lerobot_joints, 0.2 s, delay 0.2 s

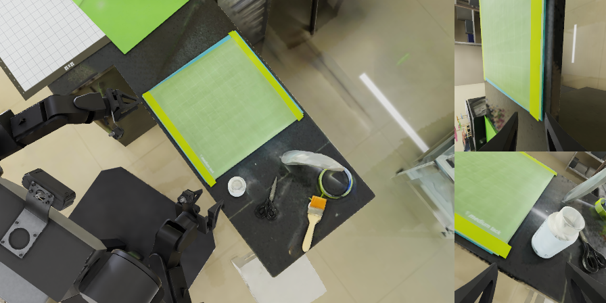R joints 21 36 39 -130 16 -41 51, 260 -223 67, 86 -11 -50, 8 -93 35, 68. L joints 4 -30 -23 117 -47 -49 -5, 377 120 42, 65 -52 -55, -54 19 -82, 27. Camera 210 -319 1288, 15 10 -98, 54 -84 0
{"right_j1.pos": 21.1, "right_j2.pos": 35.8, "right_j3.pos": 38.6, "right_j4.pos": -129.6, "right_j5.pos": 16.2, "right_j6.pos": -40.9, "right_j7.pos": 51.2, "right_grip.pos": 68, "left_j1.pos": 4.0, "left_j2.pos": -30.3, "left_j3.pos": -23.3, "left_j4.pos": 116.8, "left_j5.pos": -47.0, "left_j6.pos": -49.1, "left_j7.pos": -5.4, "left_grip.pos": 27}

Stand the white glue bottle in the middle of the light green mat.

{"right_j1.pos": 20.8, "right_j2.pos": 34.3, "right_j3.pos": 34.4, "right_j4.pos": -130.5, "right_j5.pos": 5.4, "right_j6.pos": -47.0, "right_j7.pos": 46.6, "right_grip.pos": 80, "left_j1.pos": 4.0, "left_j2.pos": -30.3, "left_j3.pos": -23.2, "left_j4.pos": 116.8, "left_j5.pos": -47.0, "left_j6.pos": -49.1, "left_j7.pos": -5.4, "left_grip.pos": 28}
